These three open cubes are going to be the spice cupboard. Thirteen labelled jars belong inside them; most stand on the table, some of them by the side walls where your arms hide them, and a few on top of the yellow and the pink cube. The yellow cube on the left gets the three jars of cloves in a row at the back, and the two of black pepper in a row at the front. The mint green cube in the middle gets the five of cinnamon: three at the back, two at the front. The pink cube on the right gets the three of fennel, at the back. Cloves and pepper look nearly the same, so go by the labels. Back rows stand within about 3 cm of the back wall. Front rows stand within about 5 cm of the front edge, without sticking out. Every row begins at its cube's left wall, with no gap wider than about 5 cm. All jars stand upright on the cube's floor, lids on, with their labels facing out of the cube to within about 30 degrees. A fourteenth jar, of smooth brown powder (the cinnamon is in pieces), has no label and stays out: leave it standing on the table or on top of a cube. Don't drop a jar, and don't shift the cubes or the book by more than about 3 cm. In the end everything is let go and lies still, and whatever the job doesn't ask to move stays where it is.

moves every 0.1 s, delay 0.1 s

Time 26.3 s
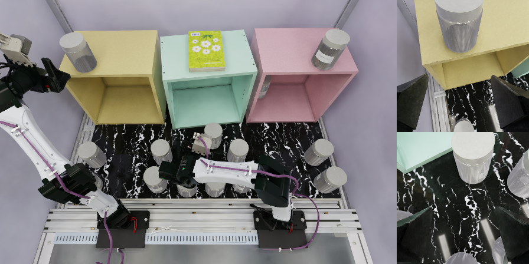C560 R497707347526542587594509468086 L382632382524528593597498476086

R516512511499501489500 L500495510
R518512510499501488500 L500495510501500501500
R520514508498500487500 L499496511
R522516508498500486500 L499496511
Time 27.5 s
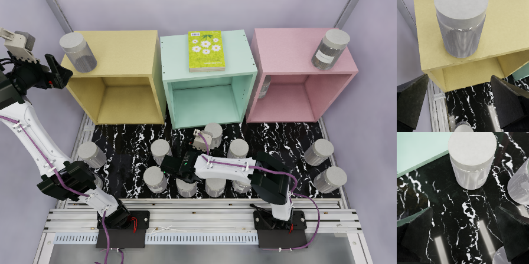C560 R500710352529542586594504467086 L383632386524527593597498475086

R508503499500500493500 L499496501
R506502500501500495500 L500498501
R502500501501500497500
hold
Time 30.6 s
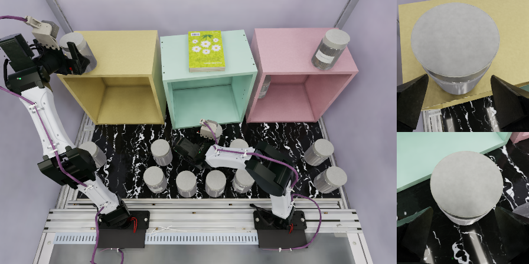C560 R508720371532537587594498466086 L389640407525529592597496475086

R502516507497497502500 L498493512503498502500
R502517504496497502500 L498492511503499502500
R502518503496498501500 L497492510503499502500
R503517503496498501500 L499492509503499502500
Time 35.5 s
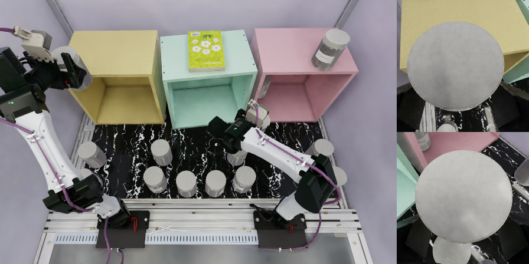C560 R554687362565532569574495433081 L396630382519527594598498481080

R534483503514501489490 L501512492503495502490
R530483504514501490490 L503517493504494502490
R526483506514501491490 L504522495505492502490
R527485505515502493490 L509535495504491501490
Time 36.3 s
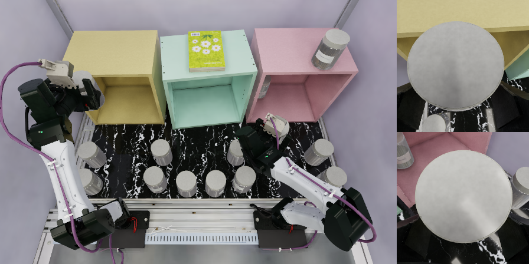C560 R571691362565516574576493435081 L402647375507527596600500493080

R512483503512504499490 L503527505504493500490
R512485506512502500490 L505532503504492500490
R510485510513501502490 L504530504505491501490
R509487509512500503490 L504525504505493501490
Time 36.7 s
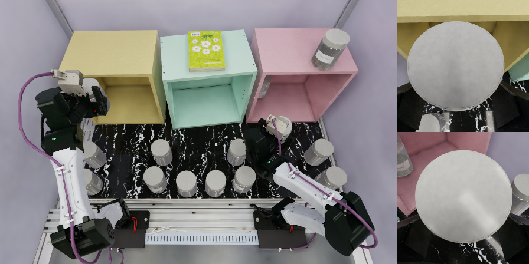C560 R575692363567510574575493434081 L404658375501527596600500499080

R512491518511499503490 L505526503505493500490
R514495528510497504490 L502524505506492500490
R515499531509496503490 L503526504505492500490
R514506536505496503490 L506527504504493500490
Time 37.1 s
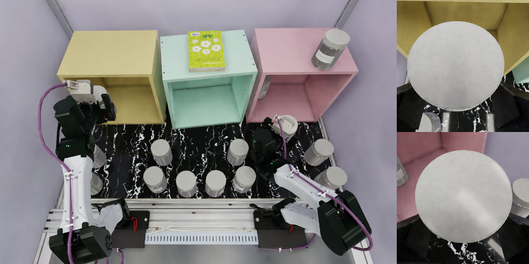C560 R583695367569508572572495431081 L408668375498527596600500502080

R510506539504495504490 L503523505505492500490
R511506543504496506490 L503524505506492500490
R506498538505497506490 L501519503505493500490
R504491543507497507490 L501519503506493500490
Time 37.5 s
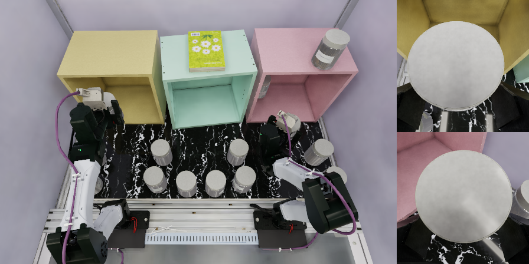C560 R590706374570515570571488431081 L411677376494527596600500506080

R503487548508498508490 L502518503506493500490
R508491553507499508490 L504524503506493500490
R507491544507500508490 L503520503505494499490
R507493544506500508490 L502520503505493499490
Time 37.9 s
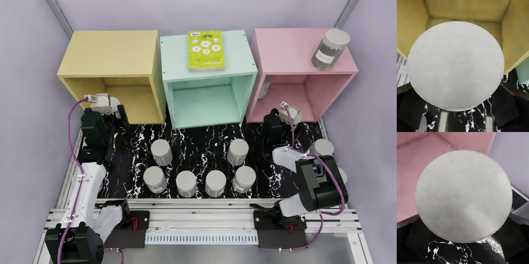C560 R594709384571520568570488430081 L413684376491526596600500509080

R505493546505500508490 L502520504506493499490
R508495553504501509490 L505527504505493499490
R505493543505500508490 L503524503504494499490
R505495541503500508490 L502525503504494499490
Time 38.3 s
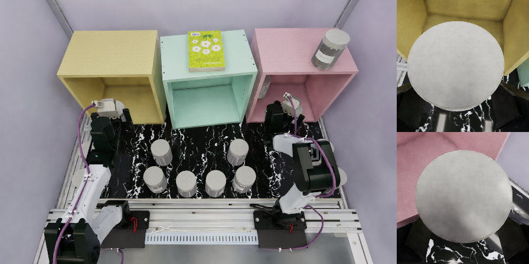C560 R597712394571525566570489429081 L415689377488524596599500513080

R505495543503500508490 L502523503505494499490
R508496553502501509490 L505528503505495499490
R506493543504501508490 L504524502503496499490
R505494541503502508490 L503523501503496499490
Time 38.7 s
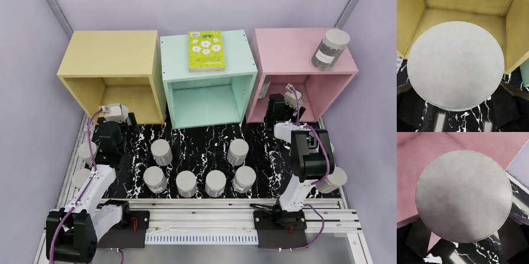C560 R601716405571533563569489428081 L418699378485525596599500515080

R504494542503502508490 L502520501504496499490
R507493553503502508490 L504526500504496499490
R509493555504503508490 L503532498502497499490
R509493547503502507490 L502530497502497499490
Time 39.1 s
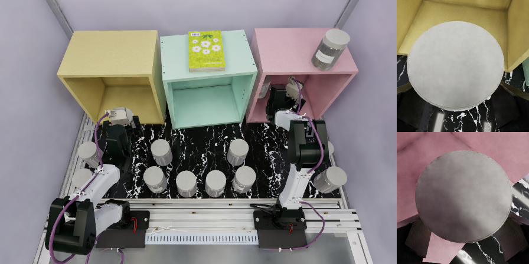C560 R604719417570539559568489427081 L419706379484525595599500516080

R506490540503502507490 L500522498503498499490
R502487531504501506490 L500513498504498499490
R501483528506501505490 L499510497503498499490
R500481526508501504490 L499510496502498499490
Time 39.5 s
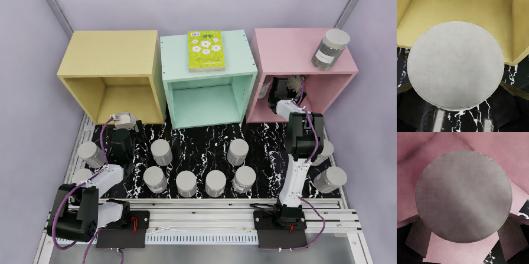C560 R607721424569544557567489427081 L420712379484525595599500517080

R500480526509502503490 L499513494500498500490
R501480525510502502490 L498515493
R501479524510502502490 L498516492498499500490
R501479522510501502490 L498515493
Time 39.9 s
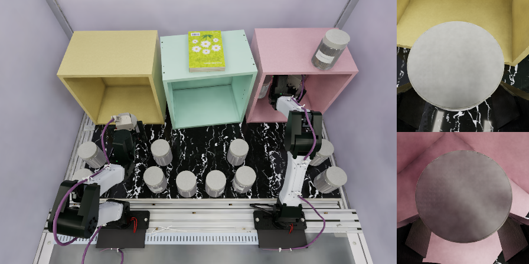C560 R607721428569545556567490426081 L420714379484526595599500517080

R502478522510502502490 L498514493
R502477522510502502490 L498515493499499500490
R501477521510501502490 L498513492
R500477518510501502490 L498510493
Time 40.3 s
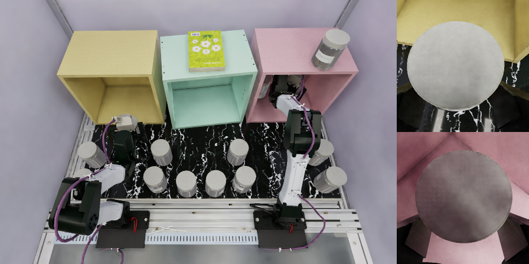C560 R608721431569545556566491426081 L420716378484527595599500517080

R499478515510501502490 L498508493
R498478515510501502490 L498507494
R498477515510501502490 L498508493
R498477515510501502490 L498508493
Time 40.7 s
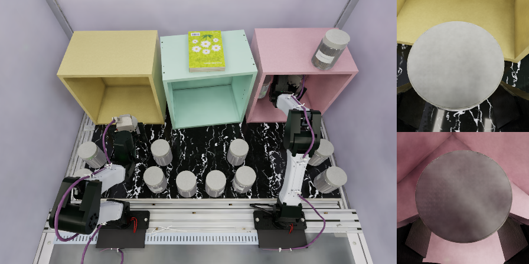C560 R608721431569545556566491426081 L420716378484527595599500517080

R498479514509501501490 L498507494
R499485510507501501490 L499503497
R499492505504500500490
R499497503
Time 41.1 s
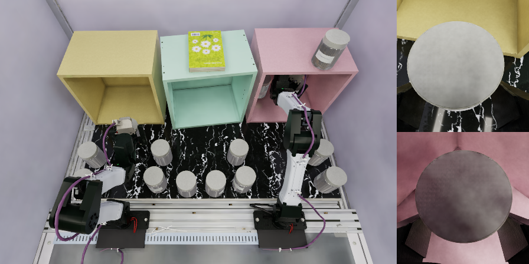C560 R608717434569542558566497425081 L420718377483527595598500518080

R499498502
hold
hold
hold
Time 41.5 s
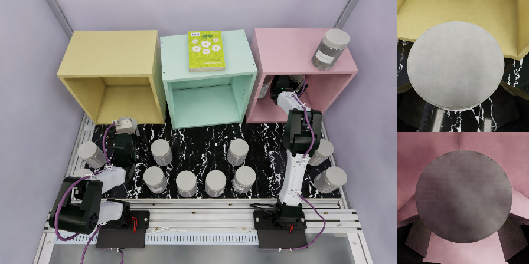C560 R608716435569541559565498424081 L420718377483526595598500518080

hold
R500502498
R500502498
R500502498
R500502498
R500502498
R500502498
R500502498
R500502498
R500502498
R500502498
R500502498
R500502498
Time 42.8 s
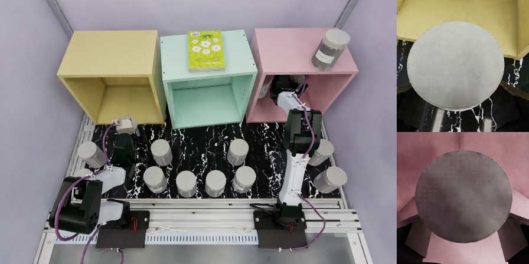C560 R608716435569541559565499424081 L420718377483527595598500518080

hold
hold
hold
hold
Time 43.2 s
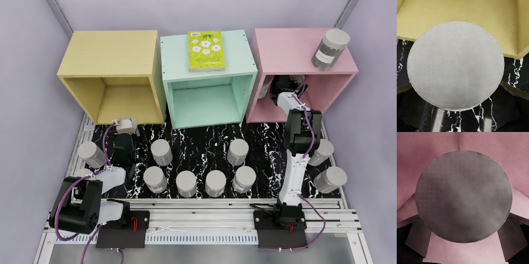C560 R608716435569541559566498425081 L420718377483527595598500518080

hold
R508501507499500500490 L500501502501500500490
R515503514 L500503503503500500490
R522504521 L500507503
R525505524 L500508503503500499490
R523504521 L501502505505500499490
R518503517 L501498506506500499490
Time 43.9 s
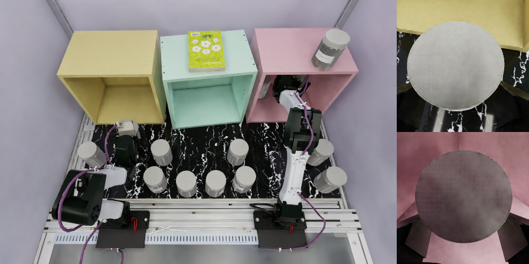C560 R615718440570541558564497424081 L419724376482530594598501518080

R512500517 L501497506506500499490
R508499516 L501498505505500499490
R507498514 L501497505505500499490
R506501511 L501497504504500499490
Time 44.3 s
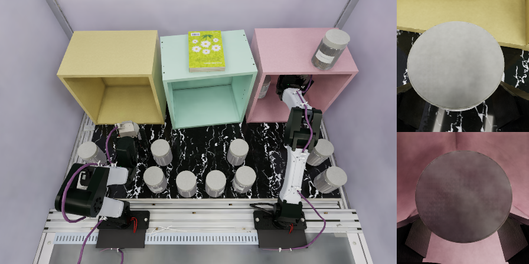C560 R618719443570541558565497424081 L419726376482530594598501518080

R507504509 L500498503504500499490
R507505509 L500499503
R506506509501499501490 L500500502502500500490
R505503508 L500498503
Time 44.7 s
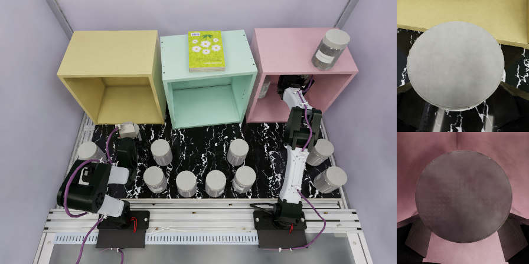C560 R619720444570542558565497424081 L419727376482529594598501518080

R503499507 L500498502
R502496508 L500498502
R502496508 L500498502
R502496508 L500498502
R502496508 L500498502
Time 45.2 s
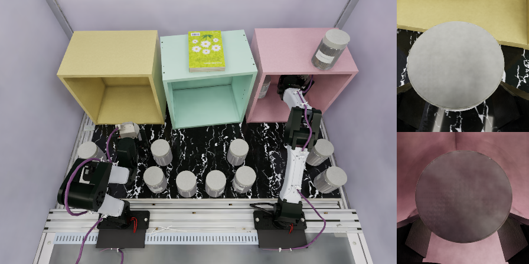C560 R620722445570542558565496424081 L419727376483529594598501518080

R502496506 L500498502
R501497504 L500498501
R501498502 L500498501
L500498501
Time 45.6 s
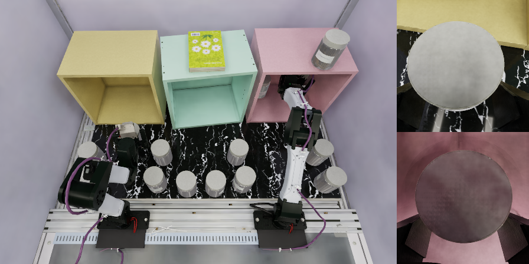C560 R620721446569542559566498425081 L420727376483529594598501518080

L500498501
L500498501
L500498501
hold
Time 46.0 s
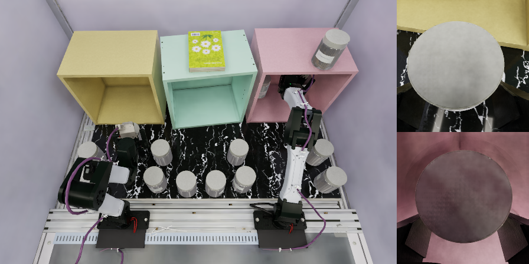C560 R620721446569541559566498425081 L420727377483528594598500518080

hold
R500501499500500500514 L500499501501500499514
R500501499500500500507 L500499500501500499508
R500501499500500500507 L500499500501500500507
hold
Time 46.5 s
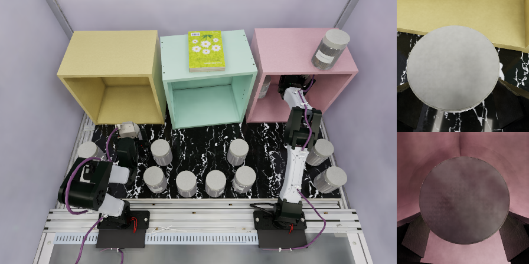C560 R620720447569541560566499425086 L420726377483526595598500518087

R499502498 L500504498
R499502498 L500505497
R499503498 L500506497
R494502499 L499507488492500501500
R488501500500501500500 L498509479487499502500
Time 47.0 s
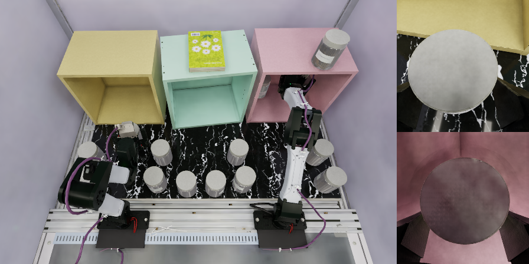C560 R620720447569541560566499425086 L420726377483526595598500518087

R482499494 L499495472486500502500
R481497486501503500500 L501480470488500502500
R471496479 L506474470489504501500
R464488475503502500500 L510472472489508500500
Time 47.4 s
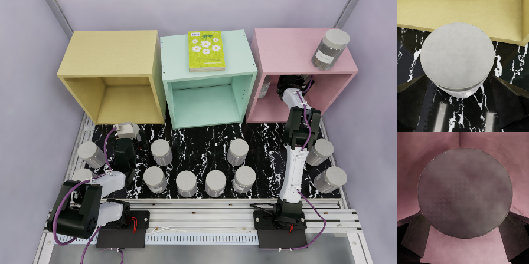C560 R617725443569543558566496425086 L420719370484531594599502517087

R467474480507502500500 L510479477489510500500
R470463483511501499500 L511478477489516498500
R475461483513501498500 L511476475490521497500
R483470485511502498500 L509480480492519497500
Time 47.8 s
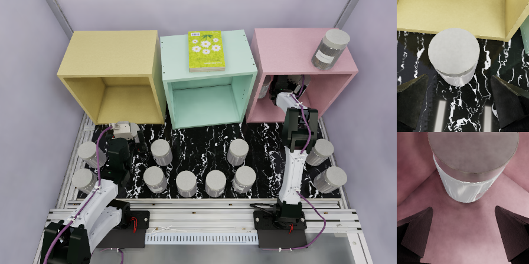C560 R608722437568542560567497426086 L423710364494535593600499507087

R486472477513499497500 L506471483497521498500
R487472471516497496500 L505469485498522498500
R490476471513497496500 L504473488498519499500
R491468472514495495500 L504475492500516499500
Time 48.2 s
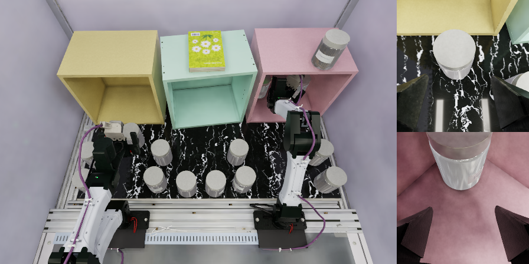C560 R605721427568536564569499427086 L419702360505536593600497496087

R490464474515493495500 L509482494501515500500
R489472462513491494500 L506485495501513500500
R490476471510492496500 L502483497502509501500
R490474474509491496500 L503481499503509501500
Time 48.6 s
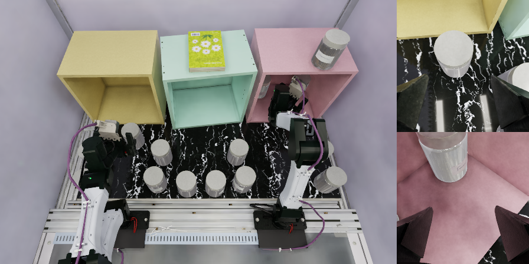C560 R604715416566527570572502430086 L420700359514536592599496487087

R490473472507489497500 L504482500503510501500
R490477461504488497500 L502483500502510501500
R492480470504490498500 L502485501502508501500
R493475473503490498500 L503486501502509501500
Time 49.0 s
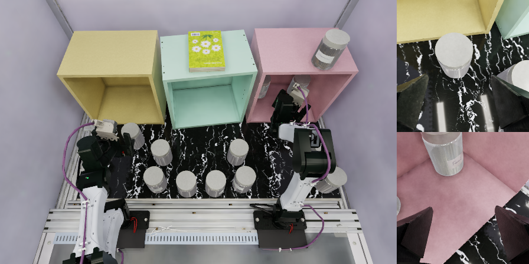C560 R602709407561523576578503437086 L419698359518535592598496482087

R495476472501490499500 L504487501502510501500
R495480465498489499500 L501486501502510501500
R494474465497489499500 L501486502502511501500
R492472468496488499500 L503487501502513501500
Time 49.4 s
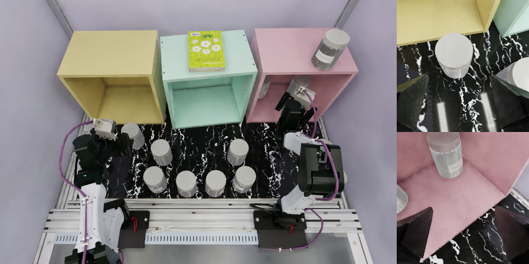C560 R602699399555518581582505443086 L419698359523535591597496477087

R491479471493488500500 L504488501502513501500
R491482473491488500500 L504489501503514502500
R492484475490489500500 L504489501503515502500
R491482478490489500500 L503489501503516502500
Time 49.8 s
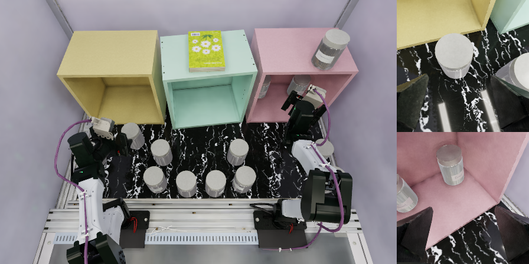C560 R602687392550516585586505449086 L418699360529536589595497470087

R491473483492488500500 L503490502503517502500
R492463487495488500500 L504492501503519502500
R492459488496489500500 L504493501503520502500
R491474490495491501500 L505492499503516501500
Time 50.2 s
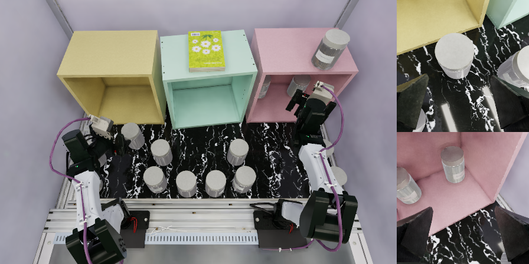C560 R602674387543518589590503456086 L416700361539538584591498458087

R490475491495491501500 L505493500504517501500
R491475491494491501500 L505496499504519500500
R493466490495490500500 L502497501504521500500
R493469491497492500500 L503495500504518500500
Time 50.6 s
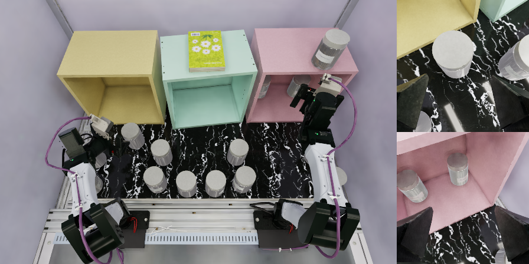C560 R601665385537520591592502462086 L415702362549538578585500447087

R493467490498491500500 L505498499503518499500
R492469491497491500500 L506498497503518498500
R494464492497491500500 L503498500503519498500
R493470494498492500500 L503498499502516497500
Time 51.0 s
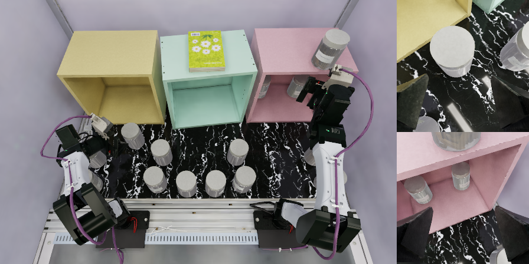C560 R601652383533518593594501466086 L413707363558541570577500436087

R494472497498492500500 L504500497502517497500
R495478500496493501500 L504499498503518497500
R497477502496493501500 L502499500503519496500
R499477506498494500500 L502501500503518495500
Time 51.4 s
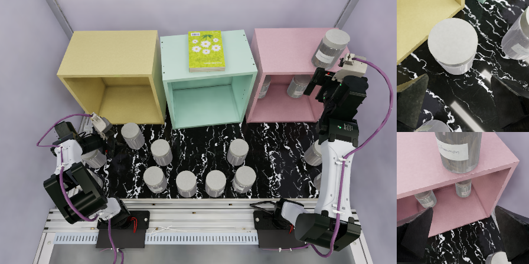C560 R602639382529515594595501470086 L411712365567544560566501425087

R499484508499495500500 L504498499503515495500
R499491511498495500500 L505494499503513494500
R499495511498496500500 L506491499503510494500
R500498511498496500500 L504489501502507493500
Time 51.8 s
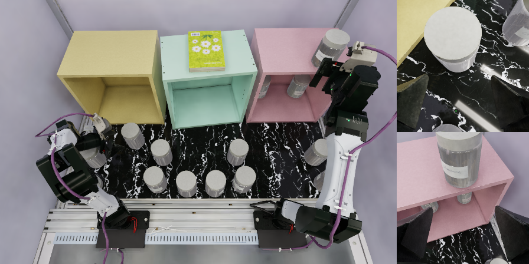C560 R603633384527514595596500473086 L410716366574545550555502417087

R500500511498497501500 L504489501501504493500
R500502511498497501500 L503488502500502493500
R500503512 L503489502500501493500
R500503511 L502489503500501492500
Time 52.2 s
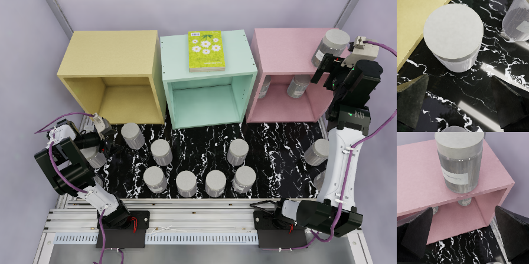C560 R603632387526514595596500473086 L410717367576544547552503414087

R500502511 L502490502499501492500
R499500508 L503489501499501492500
R498500506 L504487500499500493500
R498499504 L505485498499499493500
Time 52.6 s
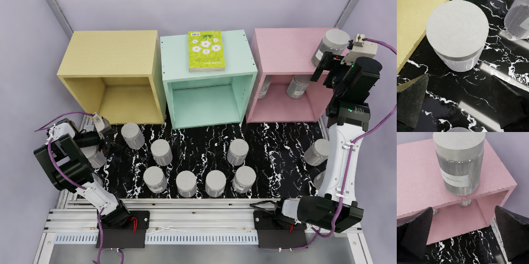C560 R604633389526515595596500473086 L409719368577544545550503413087

R498499503 L505485498499499493500
R498499503 L505485499499499493500
R498499503 L505485499500499493500
R498499503 L505486499500498493500
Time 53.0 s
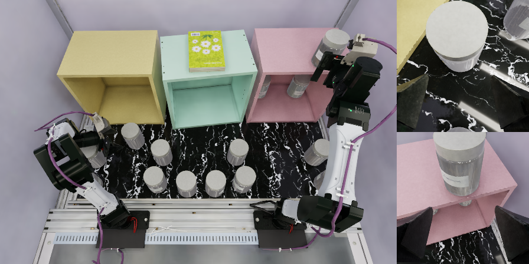C560 R604633389525515596597500474086 L409718368578544546549503413087

R498500502 L506490497499498493500
R499501501 L505493496498499495500
R499502500 L504495497498499497500
L502497498
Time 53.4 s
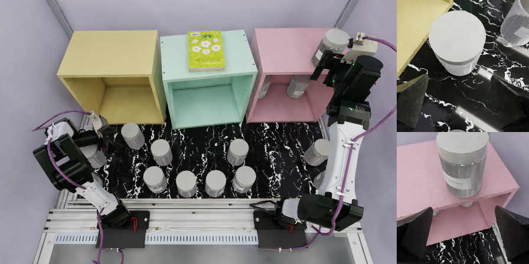C560 R604633390524515596597501476086 L410715368579540546551499414087

hold
hold
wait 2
R503501509501501499500 L501504507501499501500
R505502518502501499500 L503509513
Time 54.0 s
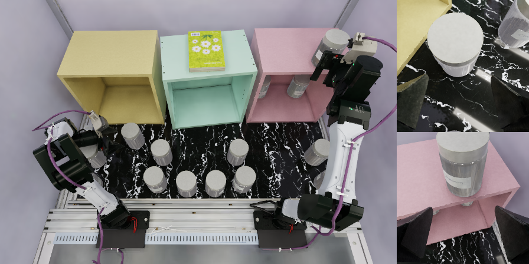C560 R603633390524515596597501476086 L410715367579539546551498414087

R508505530 L508514518502499502500
R511504537503501499500 L514518519
R511502539504501499500 L519521517
R509498536505501499500 L518519514
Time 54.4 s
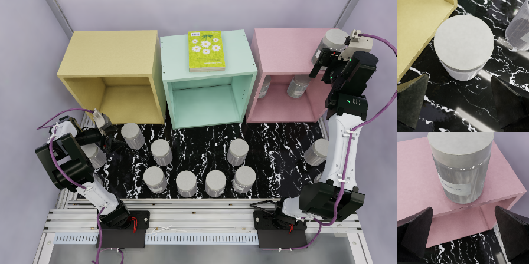C560 R606638398524519595597501476086 L412718372579540547552499414087

R507494529505501498500 L514515512
R505491524506501498500 L512512510
R503490520506501498500 L511510509
R502491518505501498500 L511509507
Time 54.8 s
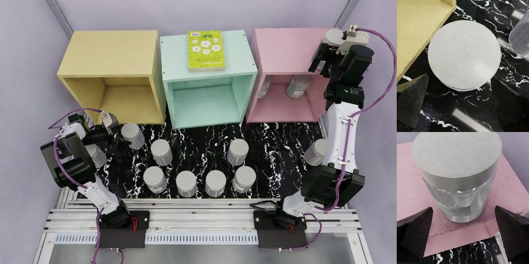C560 R609641407524518595597501476086 L417722374579540547552497415087

R502492516504501498500 L510508506
R501492512504501499500 L507507504
R501493510504501499500 L506507503
R501493509504501499500 L506507501502501501500
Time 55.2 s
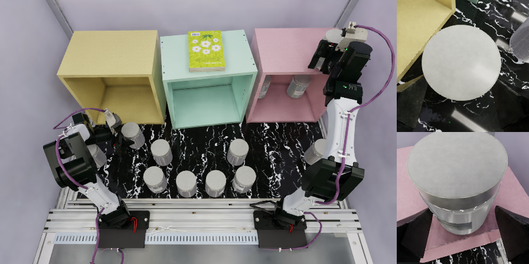C560 R610642411524518595597501476086 L419723376579539548553497415087

R501493511504501499500 L508508500
R501494512503501499500 L509508499
R501495511503501499500 L509508499501502501500
R500495508503501499500 L508507499
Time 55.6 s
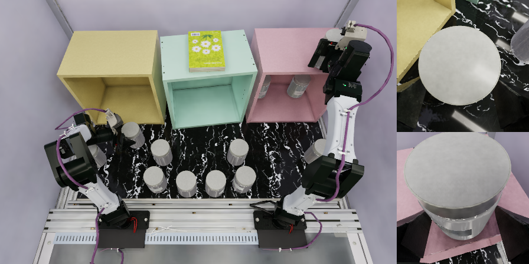C560 R610642413523518596597501476087 L420724376579539547552497415087

R499494504503501499500 L505505499
R499492503503502499500 L504505499
R499492503504502499500 L503505499
R499492503504501499500 L504505499
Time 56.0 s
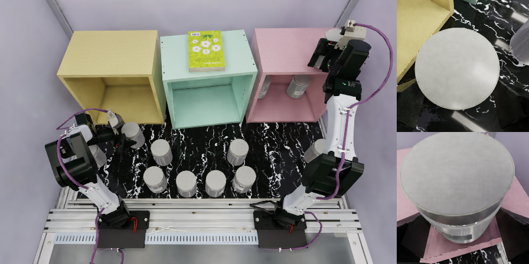C560 R610642414524518595597501476087 L421725376579539547552498415087

R499493502503501499500 L503505499
R500496501 L502503499
hold
hold
